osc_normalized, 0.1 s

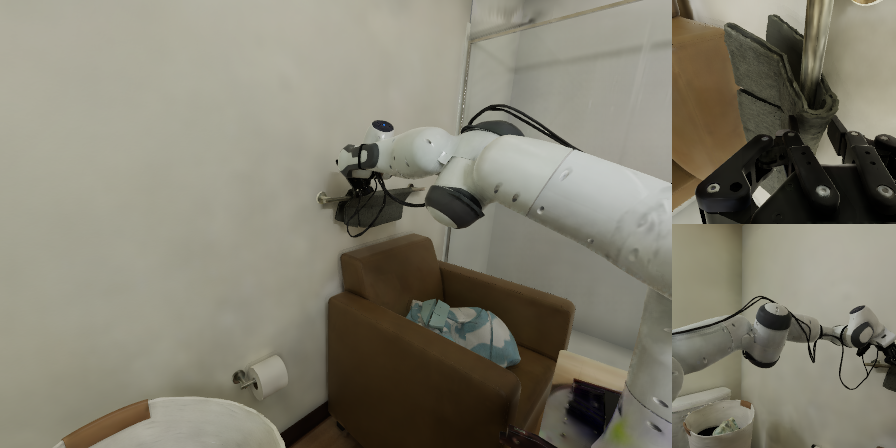R 852 -426 303, 59 -42 -69, 73 -9 68, 33. Camera 131 530 458, 64 -73 -24, -75 -66 1

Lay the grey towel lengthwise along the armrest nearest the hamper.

[-0.025, 0.003, 0.048, 0.000, 0.000, 0.000, 0.99]
